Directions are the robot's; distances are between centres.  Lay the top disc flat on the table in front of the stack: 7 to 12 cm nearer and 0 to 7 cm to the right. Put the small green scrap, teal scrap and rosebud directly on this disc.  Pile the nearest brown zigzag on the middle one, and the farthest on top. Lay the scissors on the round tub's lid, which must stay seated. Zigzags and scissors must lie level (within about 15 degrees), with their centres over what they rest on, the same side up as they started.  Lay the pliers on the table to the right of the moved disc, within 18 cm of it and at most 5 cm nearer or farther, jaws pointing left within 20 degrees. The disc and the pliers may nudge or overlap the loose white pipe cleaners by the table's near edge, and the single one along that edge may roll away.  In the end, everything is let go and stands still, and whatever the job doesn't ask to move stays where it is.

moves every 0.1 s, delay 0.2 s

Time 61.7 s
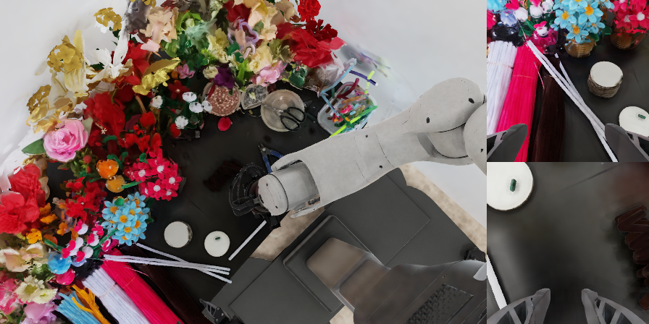C586 R504807255472595488461500592027e582703285 L470777195451571551572500569061e504672111

R511499512
R510500510499501500500
R507500507
R504503504
R501505502
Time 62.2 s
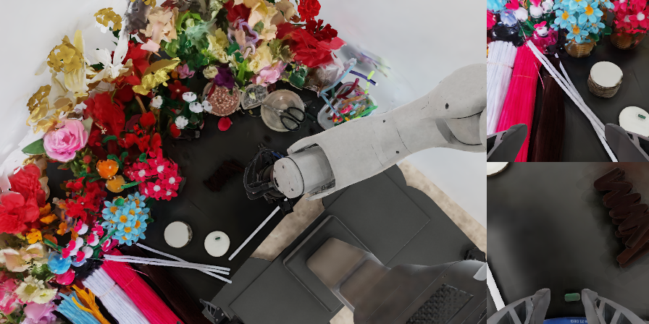C586 R510807261472595489463500593027e587701289 L470777195451571551572500569061e504672111

R502506503
R501505501
R501505501500501499500
R501505501
R501505501
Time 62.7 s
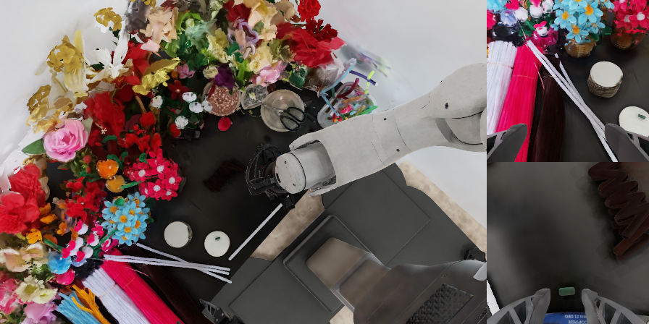C586 R510809263472595489463500593027e587701289 L470777195451571551572500569061e504672111

R501504501
hold
hold
hold
hold
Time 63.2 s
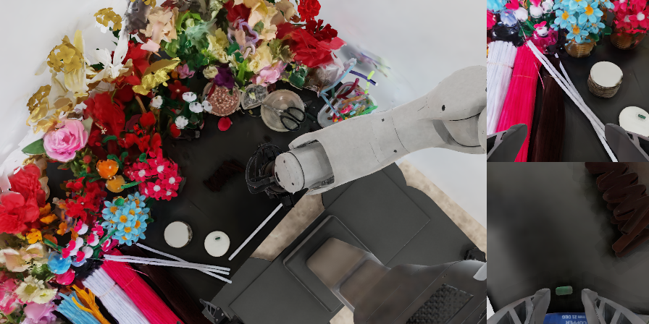C586 R511810263472595489464500593027e587701289 L470777195451571551572500569061e504672111

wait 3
R500502499500498501500
R499504499500497501500
R500505500500497500500
R498504501501497500500
R498504502501497500500
R498504501500497501500
R498504502
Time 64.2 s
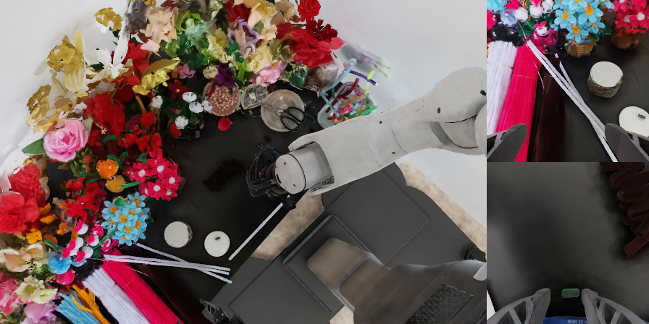C586 R511813262472595487459500591027e585701288 L470777195451571551572500569061e504672111

R498505502
R497504501
R499504501
R499504501
R500503501
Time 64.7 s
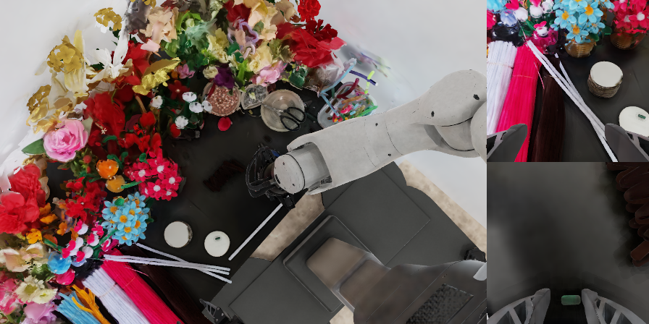C586 R510815262472595487457500590027e584702287 L470777195451571551572500569061e504672111

hold
hold
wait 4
R501501501
R500500501500500500482
R500500501500500499482
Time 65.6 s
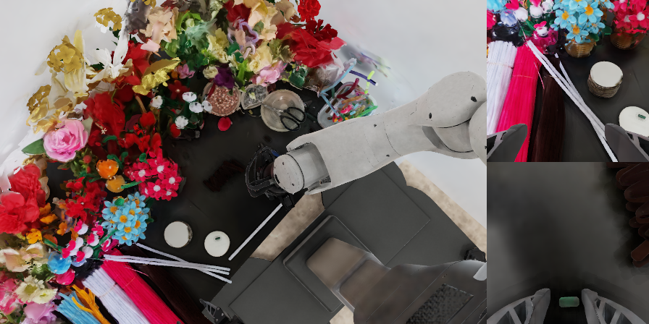C586 R510816262472595487457500590027e583702287 L470777195451571551572500569061e504672111

R500500501500500500490
hold
hold
hold
R500496501500500500505
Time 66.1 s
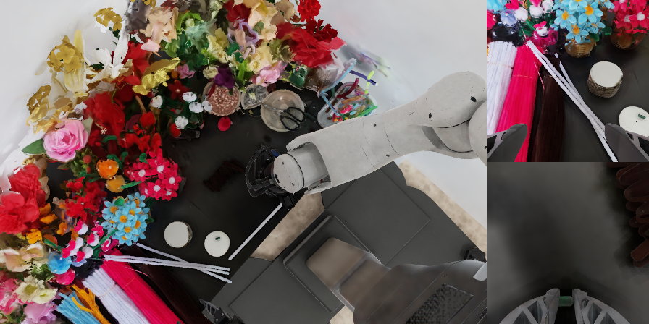C586 R510816262472595487457500590013e583702287 L470777195451571551572500569061e504672111

R500491501
R499482500
R497475500
R496482500
R496493500
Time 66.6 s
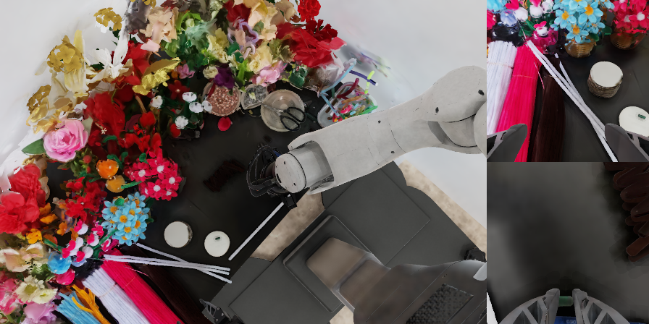C586 R511811262473595487457500590013e585701289 L470777195451571551572500569061e504672111

R499499501
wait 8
R494499491
R488500483
R482500471500499500500
R483501468
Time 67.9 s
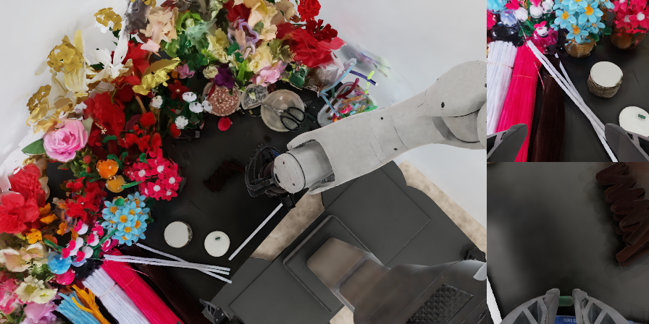C586 R507808260471595487457500590013e584701289 L470777195451571551572500569061e504672111

R484501470499499499500
R484501471
R483502470500499500500
R482501467
R483502468
